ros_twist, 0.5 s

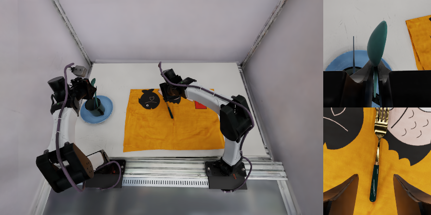R 375 -16 110, 51 26 -82, 41 -91 -3, 45. L 353 377 216, 89 -19 -42, -20 -98 3, 6. Camera -111 15 850, 49 1 -87, 2 -100 0

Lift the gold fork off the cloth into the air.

right_twist: {linear: {x: -0.036, y: -0.010, z: -0.070}, angular: {x: -0.22, y: 0.47, z: -0.12}}
right_gripper: {position: 0.045}
left_twist: {linear: {x: 0.019, y: 0.049, z: -0.092}, angular: {x: -0.01, y: -0.01, z: 0.00}}
left_gripper: {position: 0.000}
